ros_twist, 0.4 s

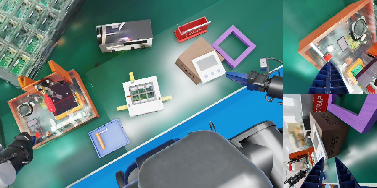R 206 -445 95, 73 53 -44, -35 -26 -90, 25. L 365 392 128, 36 -21 -91, 78 -47 42, 0. Camera 179 2 1071, 14 -8 -99, -49 -87 0

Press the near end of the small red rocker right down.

right_twist: {linear: {x: 0.000, y: 0.000, z: 0.000}, angular: {x: 0.00, y: 0.00, z: 0.00}}
right_gripper: {position: 0.026}
left_twist: {linear: {x: 0.003, y: 0.004, z: -0.017}, angular: {x: 0.00, y: 0.00, z: 0.00}}
left_gripper: {position: 0.000}
